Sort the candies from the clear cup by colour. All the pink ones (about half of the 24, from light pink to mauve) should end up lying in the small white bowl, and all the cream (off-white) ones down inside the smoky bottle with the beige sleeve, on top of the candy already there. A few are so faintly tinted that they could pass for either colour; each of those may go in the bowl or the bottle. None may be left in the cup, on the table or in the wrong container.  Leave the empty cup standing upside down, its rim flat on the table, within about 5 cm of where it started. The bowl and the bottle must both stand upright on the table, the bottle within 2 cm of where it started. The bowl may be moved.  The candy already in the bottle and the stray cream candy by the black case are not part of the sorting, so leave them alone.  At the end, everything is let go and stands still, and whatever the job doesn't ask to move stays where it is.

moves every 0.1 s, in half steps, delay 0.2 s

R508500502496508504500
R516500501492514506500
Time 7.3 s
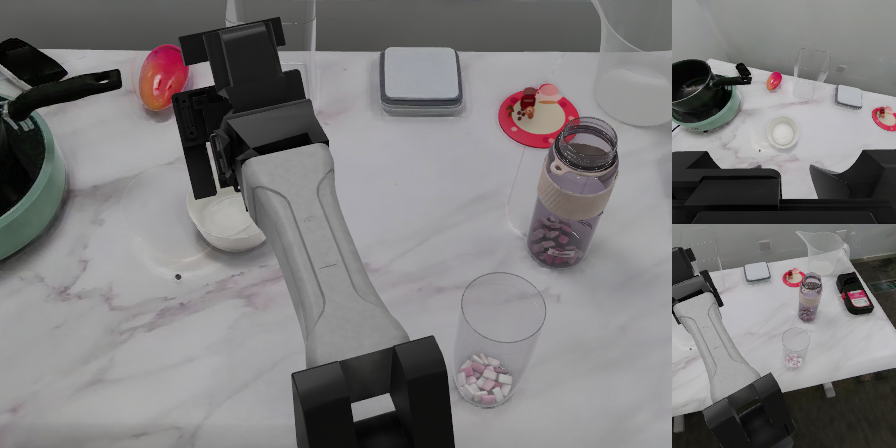C552 R476680409479567571596499529073

R538500502485534515500
R556506503475550524500
R570512504470568532500
R574516504468578536500
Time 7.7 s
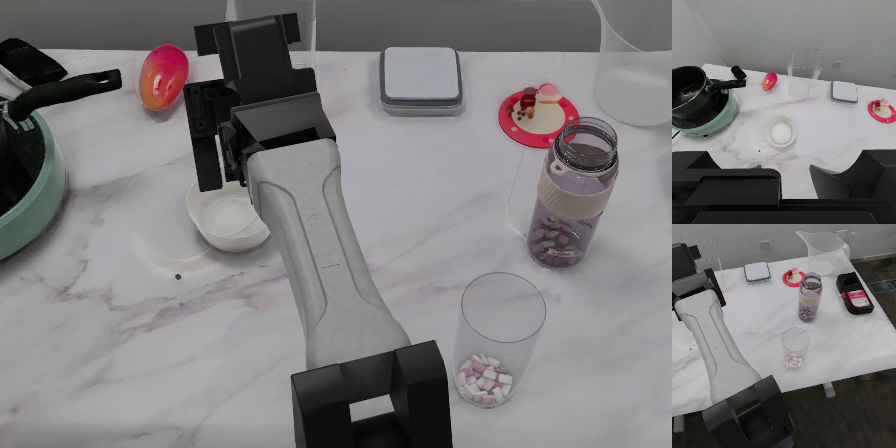C552 R480678409483569570598504520073

R574514502470584540493
R574512502472588540493
R576512497474592540490
R576514497474592538493
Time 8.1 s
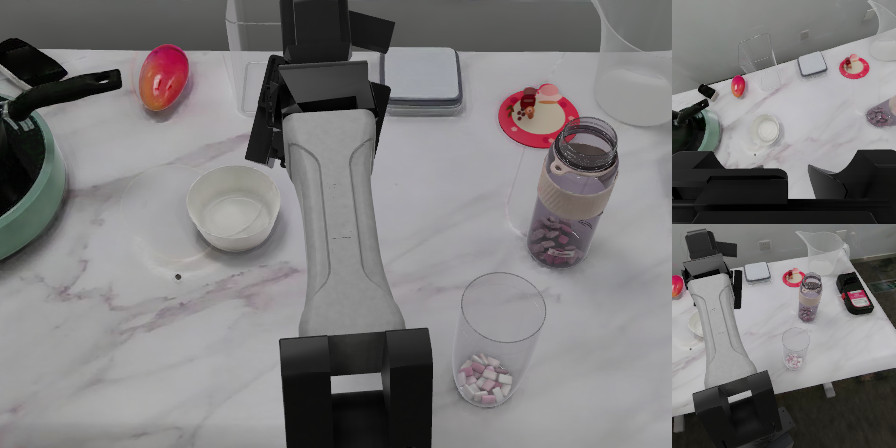C552 R493679408497578562595521478066

R578514493478594537488
R578514493480596535494
R577516489480596533493
R579518489482596533500
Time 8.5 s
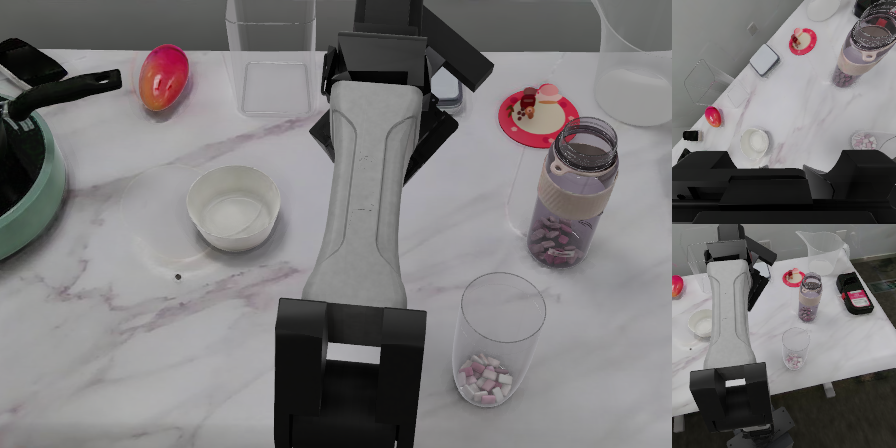C552 R507679407509586550569531435049

R581520485484598531500
R581522481484598529500
R579522477484598527500
R581522475484600527500
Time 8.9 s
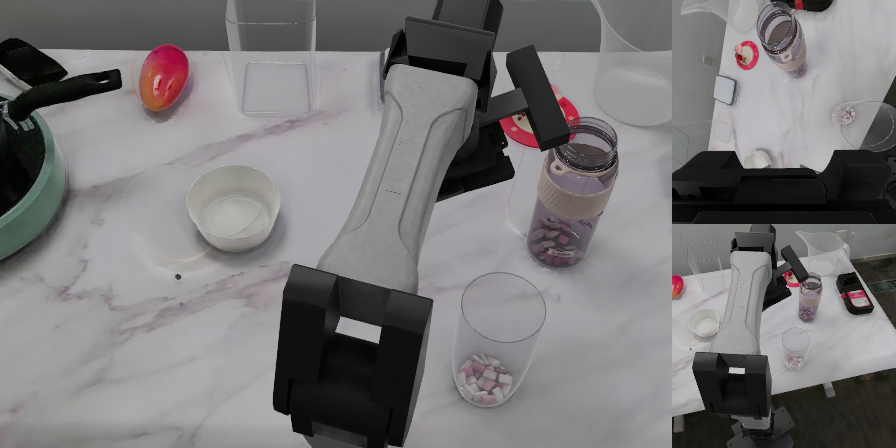C552 R521680403515592535523531408043

R579524473485594523500
R575524473487590521500
R555522479489568515500
R541520486491552511500
